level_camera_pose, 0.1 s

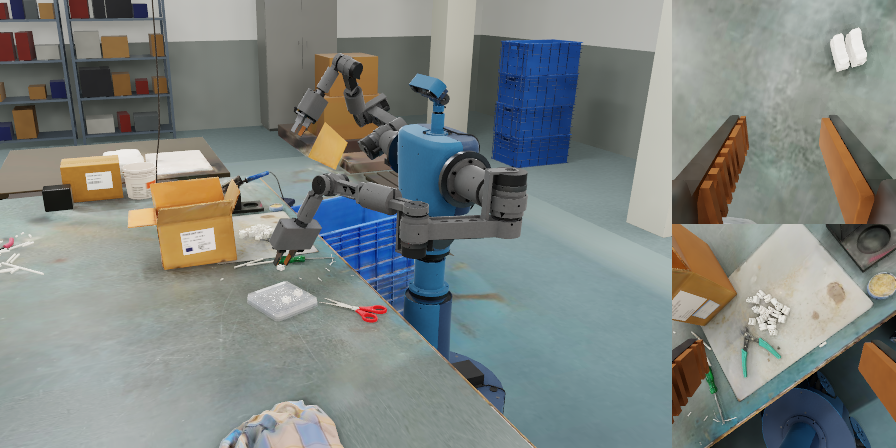R -140 463 2263, -52 83 -20, 27 38 89, 68. L -165 757 1741, -42 89 19, 76 23 61, 32. Camera 811, 0 34 94, 100 0 0
R465616816448583480527538589068 L459689685458589519576523561032

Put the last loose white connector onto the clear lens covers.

L460690692457586529570511571032
